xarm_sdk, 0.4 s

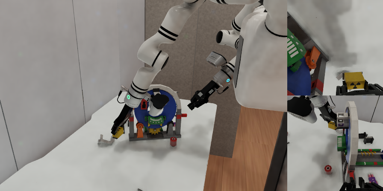R 218 -92 137, 62 33 -71, 45 -89 -2, 15. L 464 96 86, 46 -6 -88, 11 99 -2, 40. Camera 117 763 515, 32 -88 -37, -94 -34 0
right.set_servo_cartesian([218.2, -92.3, 136.5, -178.5, -44.7, 25.8])
right.set_gripper_position(202)
left.set_servo_cartesian([463.9, 95.7, 85.7, -178.9, 27.8, 174.4])
left.set_gripper_position(547)

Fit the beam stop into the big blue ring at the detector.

right.set_servo_cartesian([218.1, -92.4, 136.5, -178.5, -44.6, 25.8])
right.set_gripper_position(190)
left.set_servo_cartesian([466.4, 97.1, 114.3, -168.0, 27.6, 188.7])
left.set_gripper_position(0)
